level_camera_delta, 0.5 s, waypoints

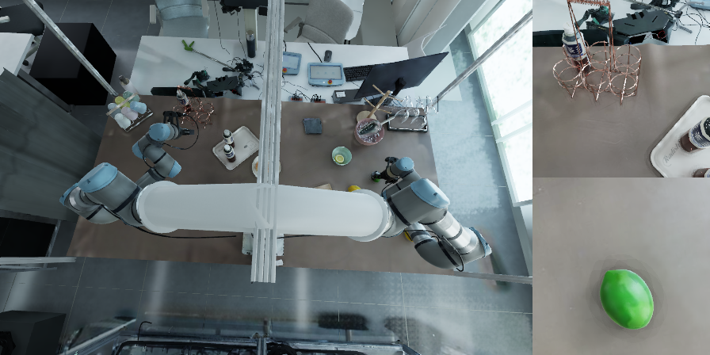R 753 1495 467, 0 100 0, 95 0 -32, 81. L -450 1197 659, 2 87 50, 100 0 -5, 88. Camera 1583, 1 95 31, 100 -1 0

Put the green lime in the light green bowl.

R508515541500500500499 L500500500500500500499
